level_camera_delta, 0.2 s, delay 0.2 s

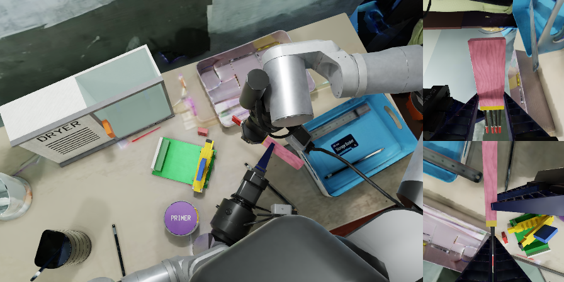R 104 801 231, 1 100 -1, -60 0 -80, 5. L 143 824 190, 53 0 85, 0 100 0, 40. Camera 982, 0 97 25, 100 0 0

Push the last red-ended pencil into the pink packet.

R502500499499500499511 L498501501500499500460
